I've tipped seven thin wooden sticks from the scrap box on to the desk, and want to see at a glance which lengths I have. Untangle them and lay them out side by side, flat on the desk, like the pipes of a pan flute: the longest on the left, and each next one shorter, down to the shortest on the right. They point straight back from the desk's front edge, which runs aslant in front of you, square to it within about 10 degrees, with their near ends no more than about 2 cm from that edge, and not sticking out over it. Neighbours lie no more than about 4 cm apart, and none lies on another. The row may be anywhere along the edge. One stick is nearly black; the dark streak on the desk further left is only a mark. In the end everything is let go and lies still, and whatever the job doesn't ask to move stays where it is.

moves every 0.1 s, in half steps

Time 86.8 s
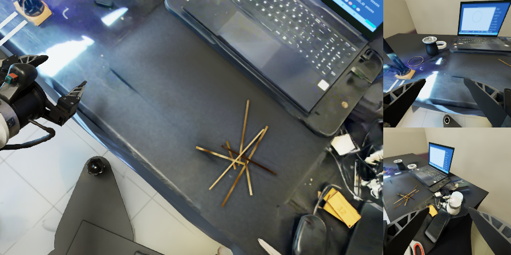C574 R619651243499560580600498502083e570651147 L457682327545558569583502444083e429671209

L506500498502504506500
L511498496505508509500
L525496492511518520489
L535496486515524531489
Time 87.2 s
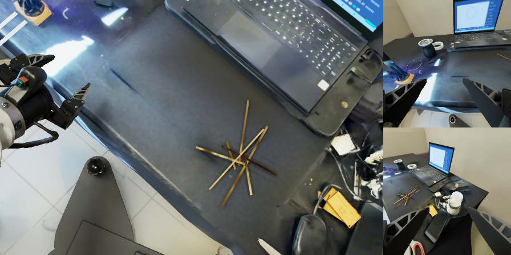C574 R619651243499560580600498502083e570651147 L460682327544559568577515438076e425669209

L553492480517534545487
L563492475520544553492
L569492473520550554489
L568496471518550555492
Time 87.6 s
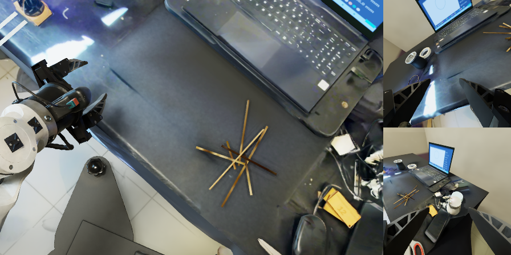C574 R619651243499560580600498502083e570651147 L472681322541566563542548423061e410661216

L571496468516554554489
L571496468516556554492e441454613
L568498471516558554489e460454627
L570502468513558551492
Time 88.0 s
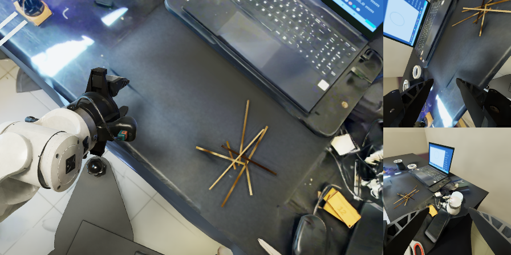C574 R619651243499560580600498502083e570651147 L487681316537575555486563423047e399652239

L566504470510558549489
L566506470510560549492
L566510472509564547489
L568514469507564546492
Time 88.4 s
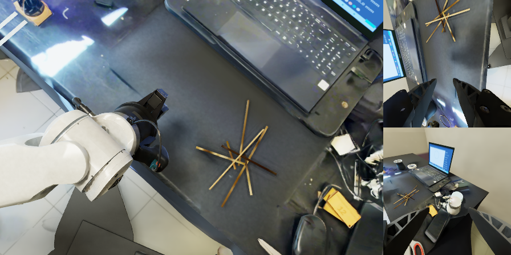C574 R619651243499560580600498502083e570651147 L500683308530585544434552446034e406648264

L567518467506566542489
L567520467505566540492e568464602
L565526466503568539489e565432613
L560528472503570539492
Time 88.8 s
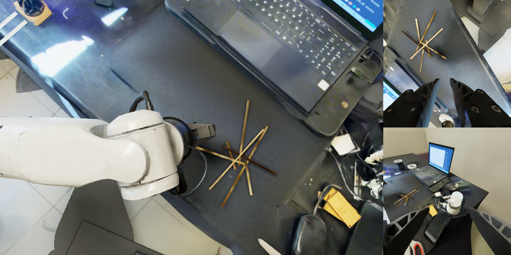C574 R619651243499560580600498502083e570651147 L514689300524592531405528489020e421643283

L565534468499570534500
L565540466496570533500e592472554
L562546465494570532500e591472546
L561548467494570527500
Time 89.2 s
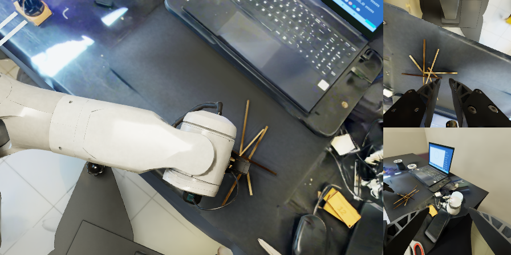C574 R619651243499560580600498502083e570651147 L528697291515597517409507541018e439638294

L550544473494558521500
L540540476493546517500
L527528485495530510500e547464520
L516518492496518506500e532454521
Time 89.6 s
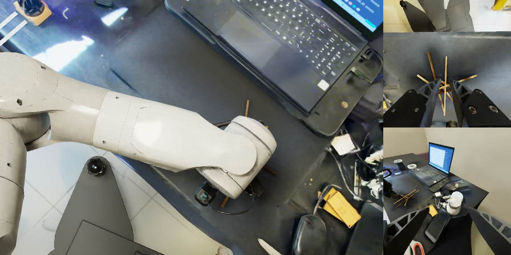C574 R619651243499560580600498502083e570651147 L536704286509599509425501566018e451635296

L506506504501508504500
hold
hold
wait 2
L501510504
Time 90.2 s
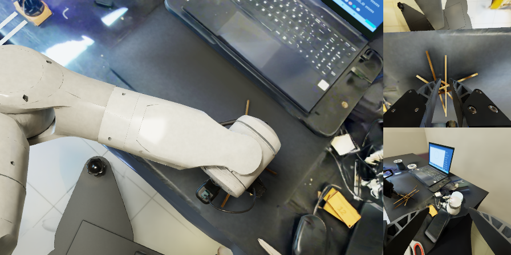C574 R619651243499560580600498502083e570651147 L536705286508599509426500568018e453632298

L502520506
L501526502e508484506
L502528499e511478507
L502516506
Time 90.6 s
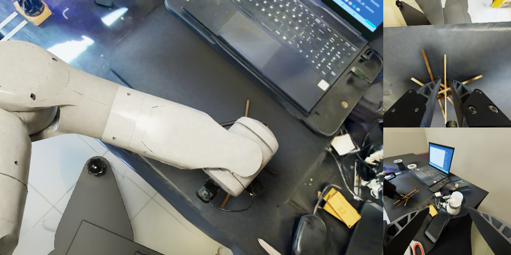C574 R619651243499560580600498502083e570651147 L537710287508599509426500568018e455630298

L501512502
L500506500500500500482
L499504498498500501482e503488503
L499502496497500499494e501488504
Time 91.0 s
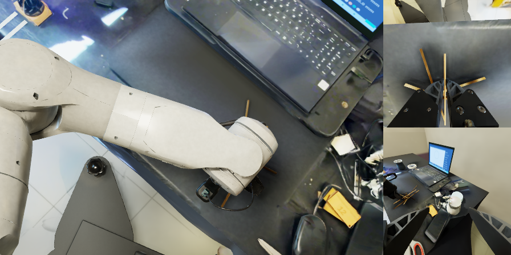C574 R619651243499560580600498502083e570651147 L537711287508599509426500568002e455629299

hold
hold
hold
L500490500
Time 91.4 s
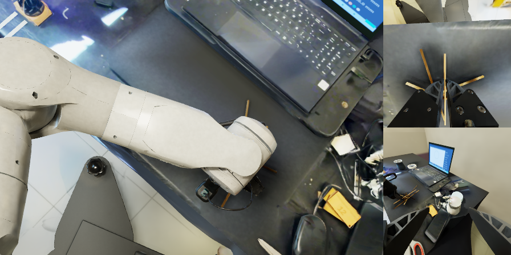C574 R619651243499560580600498502083e570651147 L536711287508599509426500568002e455628299

L500478500
L503464501
L503458501e506458511
L501474502e505464509
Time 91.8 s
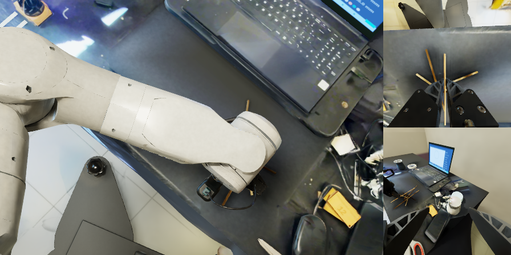C574 R619651243499560580600498502083e570651147 L537704287508599508426501567002e455624300

L501492502
hold
hold
hold
L487492506
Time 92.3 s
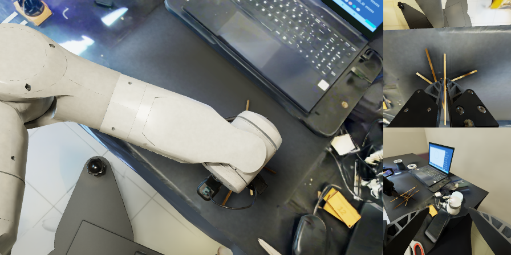C574 R619651243499560580600498502083e570651147 L537704287508599509426500568002e455623300

L473486515499500503499
L442488536497498503499
L418492552497498503499e422466499
L397496564496498506499e405466492
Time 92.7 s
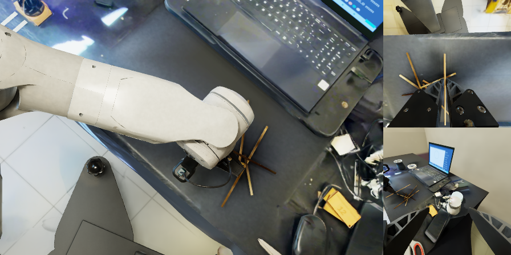C574 R619651243499560580600498502083e570651147 L523702296506600506426500567002e442618300

L389498564494498506499
L386506568493496504499
L386514570496496506499
L398528561496496506499
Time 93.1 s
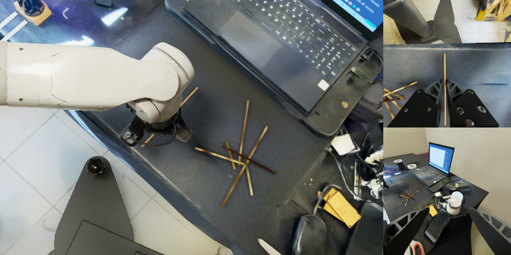C574 R619651243499560580600498502083e570651147 L500704309502600502425500566002e424615295

L411536555495498504499
L439536533495498504499
L466530518
L487518504
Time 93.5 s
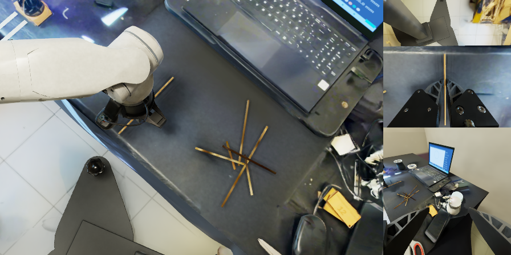C574 R619651243499560580600498502083e570651147 L489710316500600500424500565002e418617292

L492512501
L498506501
Le504490505
Le504488505
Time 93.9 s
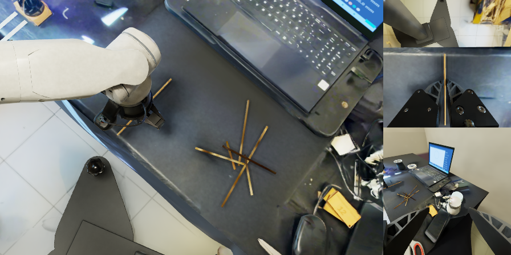C574 R619651243499560580600498502083e570651147 L489711315500600499424501565002e418617292

hold
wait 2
L500502500
L500504500
L499504498
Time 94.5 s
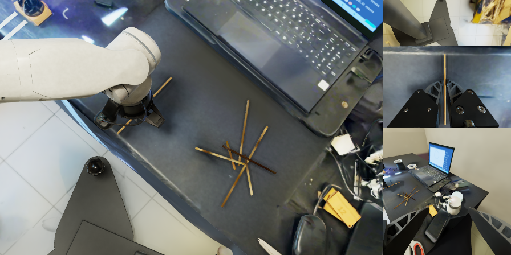C574 R619651243499560580600498502083e570651147 L489711316500600500424500565002e419616293

L499504498e508484506
L499504498e509480508
L500500500
hold
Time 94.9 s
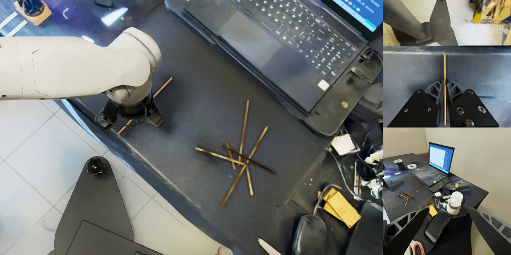C574 R619651243499560580600498502083e570651147 L489712316500600500424500565002e420613294

hold
hold
L500500500500500500514
L500500500500500500514
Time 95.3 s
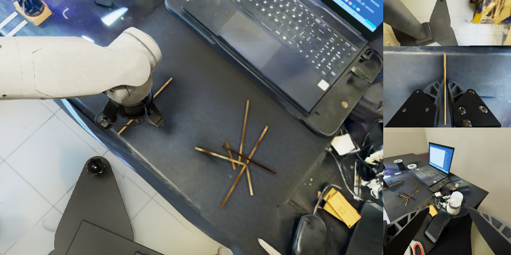C574 R619651243499560580600498502083e570651147 L489712316500600500424500565009e420613294

L500488500500500500511
L500476500
L519460494500512500505e511468509
L537452485501522502505e528460516
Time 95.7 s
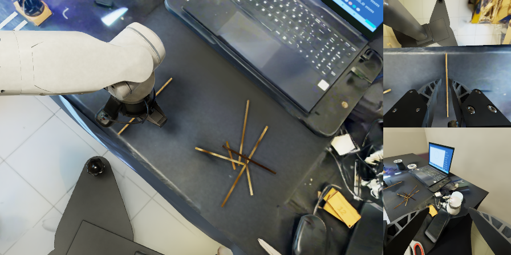C574 R619651243499560580600498502083e570651147 L491706315500600500427500569017e422610295

L571464472501542502500
L590484461499556504500
L607494454497562505500
L609500455498562507500e647436525
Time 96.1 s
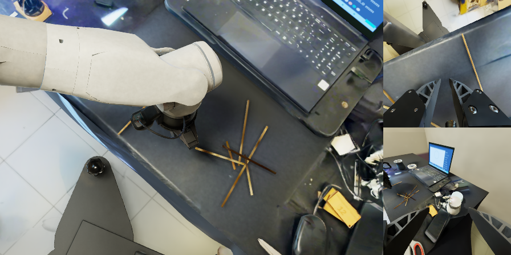C574 R619651243499560580600498502083e570651147 L511703306497600499461500592019e441605300

L609498460500564506500
L607496467503564508500
L606498463501564508500e656452467
L608498464500564506500
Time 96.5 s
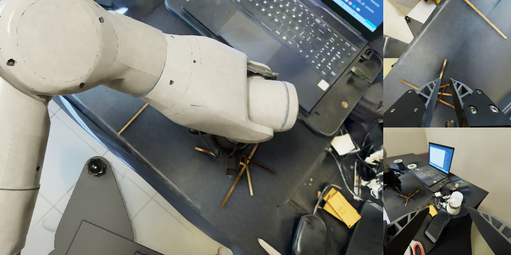C574 R619651243499560580600498502083e570651147 L534703297492600501509499600019e474593297

L599504469502558506500
L594510465499552504500
L565512474499536503500e590488442
L540510489501520502500e563488454
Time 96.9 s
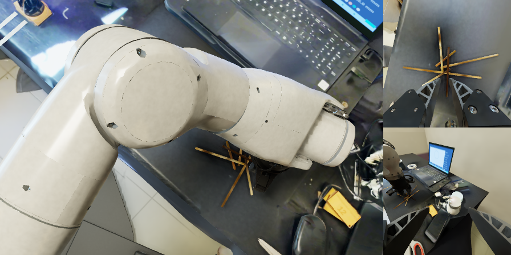C574 R619651243499560580600498502083e570651147 L550705289490599503539501592019e493592288

L516504505503508503500
L505500503
hold
hold
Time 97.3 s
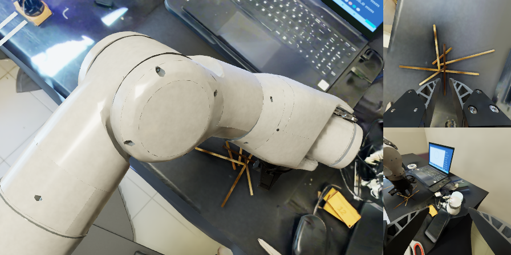C574 R619651243499560580600498502083e570651147 L552705290489599505542500591019e497592285

hold
L497510499
L495520497
L496526499
L497524499
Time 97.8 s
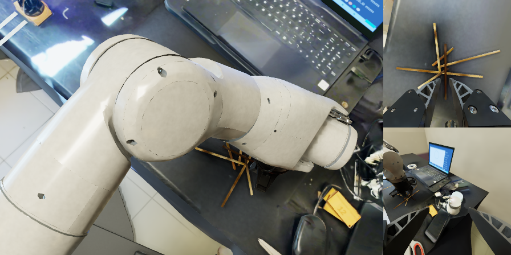C574 R619651243499560580600498502083e570651147 L551708290489599505542501591019e497594286

L500518500
L500514500e510502492
L500508500502500499481e510498492
L501500502503500501481
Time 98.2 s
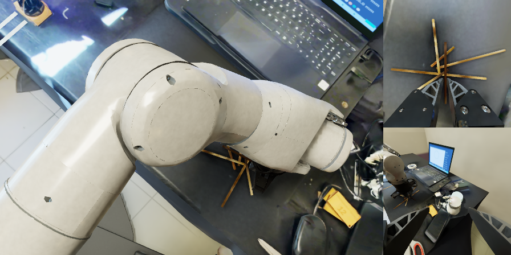C574 R619651243499560580600498502083e570651147 L551711290489599505542500591005e498595285

L500498500500500500493
hold
hold
hold
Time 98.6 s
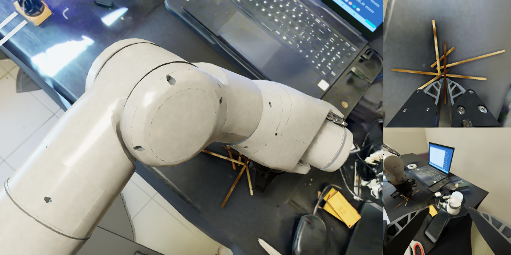C574 R619651243499560580600498502083e570651147 L551711290489599505542500591003e498595285

L502490499
L502480499
L502472499
L499466498
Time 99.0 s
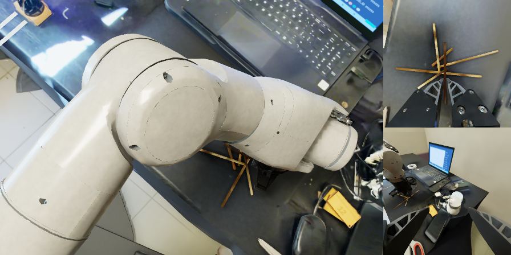C574 R619651243499560580600498502083e570651147 L551706290489599505543500590003e498592285

L499478498
L499494498
L497500497
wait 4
L487494504500490500498
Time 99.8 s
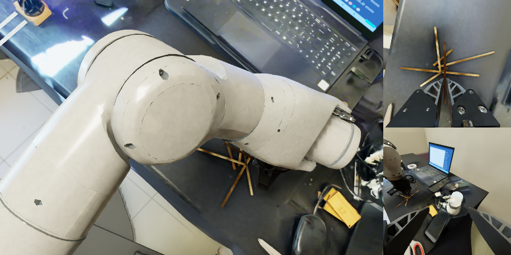C574 R619651243499560580600498502083e570651147 L550704290489599505541500591003e496590285

L472488511499480498498
L440490528503456495498
L411494536503436495498e417472540
L387500540500424494498e410460532
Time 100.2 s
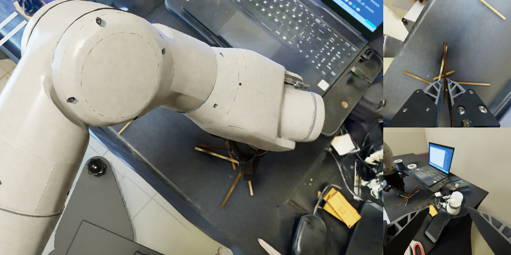C574 R619651243499560580600498502083e570651147 L537702296492600501504499600003e482586292

L379500549502418493498
L372508551502414493498
L375514548502414493498
L386528544503424495498
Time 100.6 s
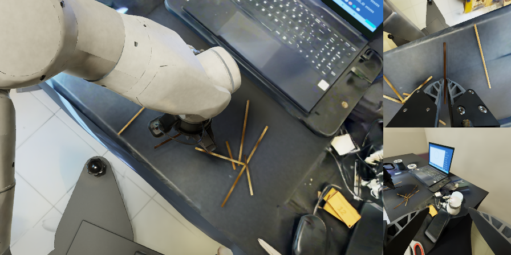C574 R619651243499560580600498502083e570651147 L515704306498600499450499586003e463581296

L403538539501436496498
L437534521499458498498
L461530511500478500498
L486520503500492500498e485520507
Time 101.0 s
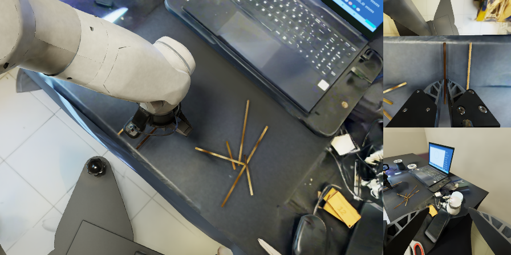C574 R619651243499560580600498502083e570651147 L502710311501600500424501565003e453583298

L490514501e489516506
L500506500
L498504501
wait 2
L499502503503500501514
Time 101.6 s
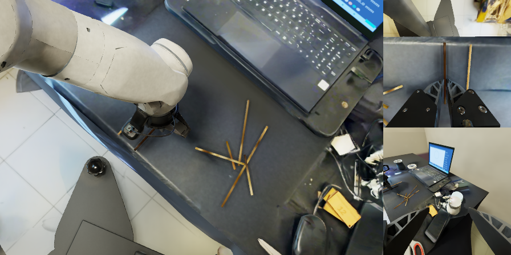C574 R619651243499560580600498502083e570651147 L501711311500600499424501565003e452585299

L499500503502500499513
L499488498500500500509
L501476497
L513464496500514500505
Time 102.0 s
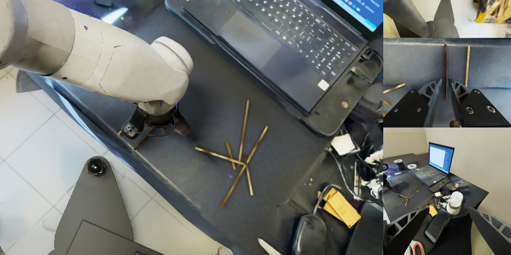C574 R619651243499560580600498502083e570651147 L501708311500600500425500566015e452583298

L522460491500526500505
L544472479501544497500
L559488468501560497500
L566498459499568498500
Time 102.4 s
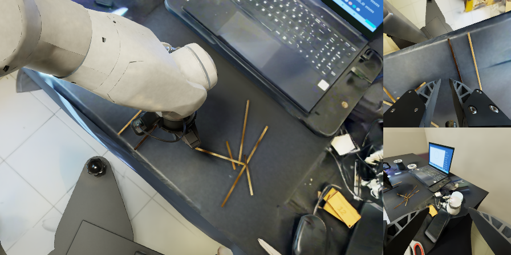C574 R619651243499560580600498502083e570651147 L511704306501600500453500588019e456581297

L569502460499570498500e537520504
L570500462501570496500e543518503
L569500460501572496500
L564504464499566498500
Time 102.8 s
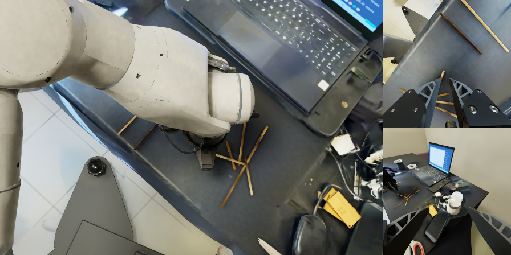C574 R619651243499560580600498502083e570651147 L525704298503600499505501600019e466584297

L559510468500560500500
L542510480501542497500
L527508487499526498500
L511506494500510500500e521496493
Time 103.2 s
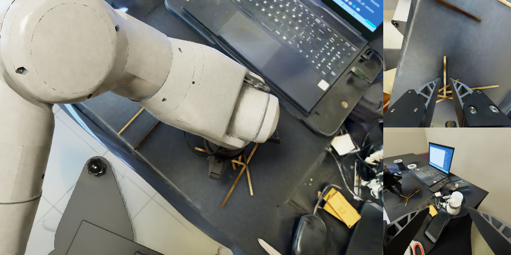C574 R619651243499560580600498502083e570651147 L533706294504600498532501595019e474585295

L502504499
L497500505
hold
hold
L501508502
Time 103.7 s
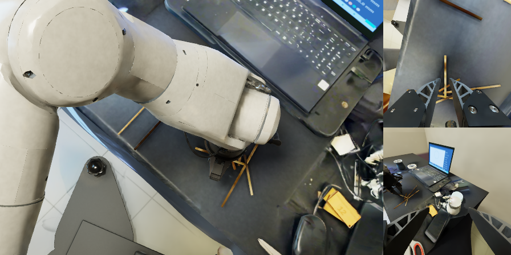C574 R619651243499560580600498502083e570651147 L533706294504600499532500595019e476585295

L500518500499502498500
L501524497
L499526498
L500518500
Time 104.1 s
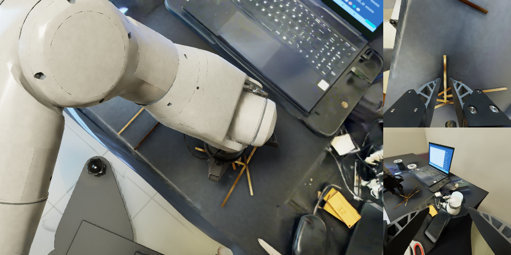C574 R619651243499560580600498502083e570651147 L533710294504600498532501595019e477587295

L500512500
L500506500500500500482
L500504500500500500481
L500502500500500500493
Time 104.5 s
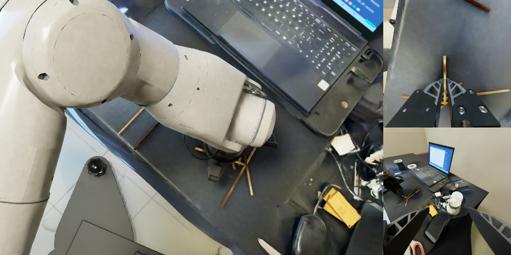C574 R619651243499560580600498502083e570651147 L533711294504600498532501595004e477588295

hold
hold
hold
L500492500
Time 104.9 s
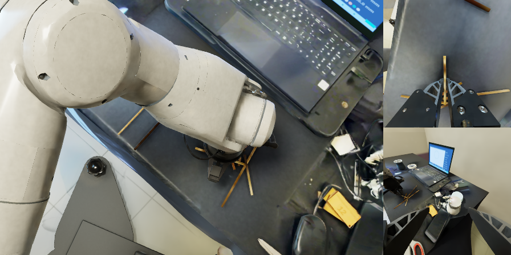C574 R619651243499560580600498502083e570651147 L533711294504600498532501595004e477588295

L500482500
L500470500
L501464497
L501476497
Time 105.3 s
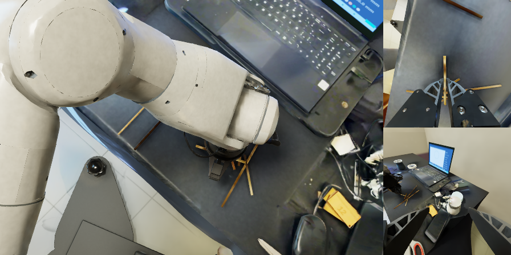C574 R619651243499560580600498502083e570651147 L533706294504600498532500595004e476585295

L502490499
hold
hold
hold
L491490503500490500498
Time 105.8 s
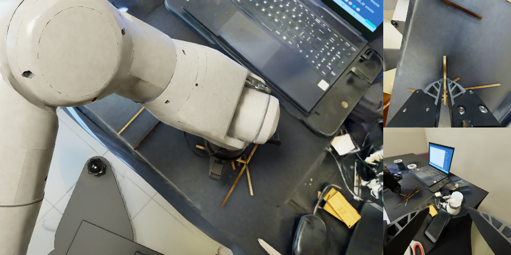C574 R619651243499560580600498502083e570651147 L532705294504600498531501595004e474584295

L483484506500480500498
L461488511501460502498
L446494514501442502498
L432498516499430503498
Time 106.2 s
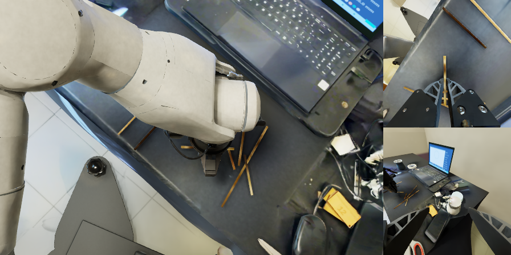C574 R619651243499560580600498502083e570651147 L524703297504600500496501600004e465583297

L426500518497424503498e442488504
L423504521499422504498e446488501
L422506524500422506498
L430520517499432504498
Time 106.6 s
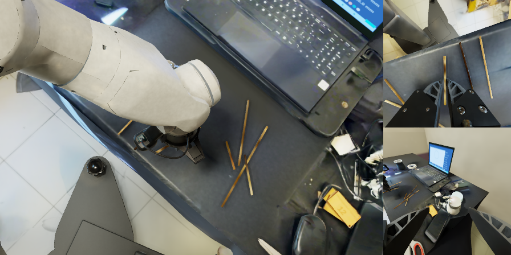C574 R619651243499560580600498502083e570651147 L510704301502600500448501585004e454582298

L441532518501440502498
L460534507499462503498
L475530502499480503498
L492518501500492500498e489520506
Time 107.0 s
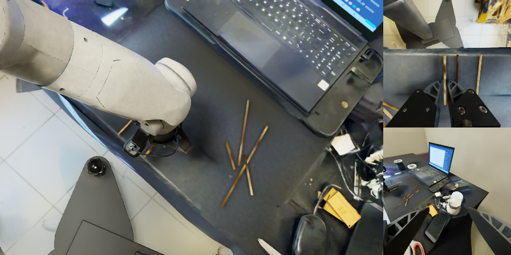C574 R619651243499560580600498502083e570651147 L502710303501600500424500565004e450585299

L494512500e491516505
L500506500
hold
hold
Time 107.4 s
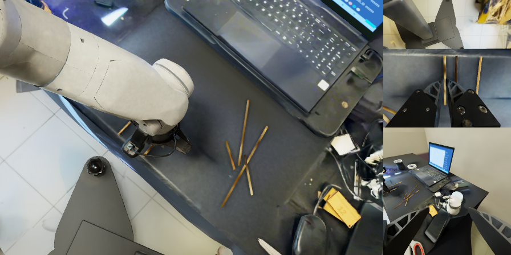C574 R619651243499560580600498502083e570651147 L501711304501600500424500565004e449586299

hold
hold
L499500498500500500514
L499498498500500500513
L502488499500500500509
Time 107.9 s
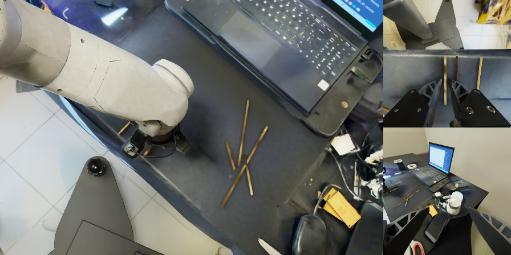C574 R619651243499560580600498502083e570651147 L501711303500600500424500565015e449586299

L503476501
L522464503500492500505
L539460504500486500505
L577472510502476499500
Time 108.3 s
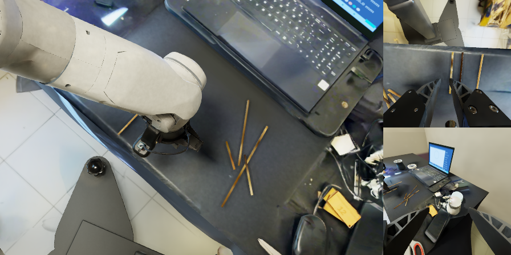C574 R619651243499560580600498502083e570651147 L508705303500600499419501559019e452584298

L604488514502466499500
L620498513500462500500e578544508
L623500516500460500500e577554504
L618504513502462499500
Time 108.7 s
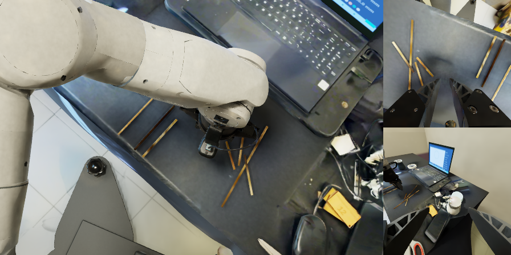C574 R619651243499560580600498502083e570651147 L532704305500600500406500534019e468591299

L608508515502464499500
L574510513500474500500
L546510512500484500500
L519506506502492499500e508522499
